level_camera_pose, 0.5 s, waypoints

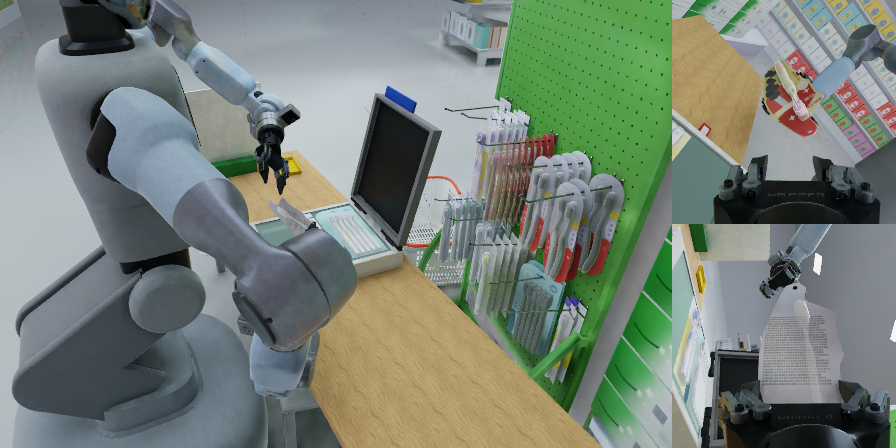R -43 580 845, 18 -24 96, 1 -97 -24, 84. L -147 563 1040, 12 28 -95, -59 -75 -30, 50. Camera 1229, 0 54 84, 100 0 0
R489645461518476596501403476084 L463641510512528405441425470050

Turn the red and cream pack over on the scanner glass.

R482644474495466594457416467043 L463641510513528405441425470050
